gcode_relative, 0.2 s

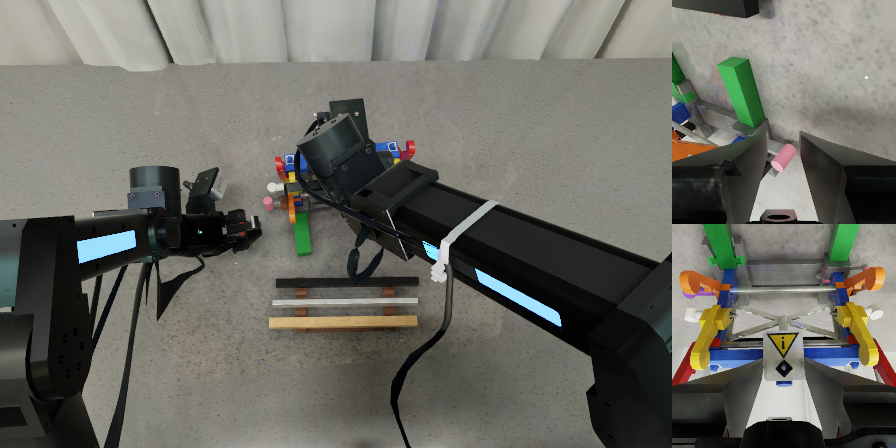R 467 -8 170, 63 3 -77, -4 100 1, 37. L 429 147 51, 26 -57 -78, 12 82 -56, 23. Camera 148 36 761, 37 -4 -93, -9 -100 0

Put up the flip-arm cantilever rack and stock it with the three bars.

T1 G91 G1 X-0.2 Y-0.4 Z-0.1 A0.0 B0.0 C0.0 S0.0
T2 G91 G1 X0.0 Y0.0 Z0.0 A0.0 B0.0 C0.0 S23.5
